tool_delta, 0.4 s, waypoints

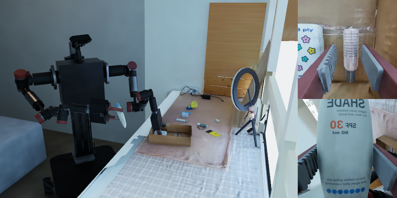R -147 544 1255, 99 15 0, -13 91 39, 53. L 71 801 1509, 20 98 -2, -15 1 -99, 29. Base. Head 28 46. Camera 843, 0 34 94, 100 0 0

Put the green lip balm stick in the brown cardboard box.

R500500500500500500459 L512498451500500500501 B500500500 E500500
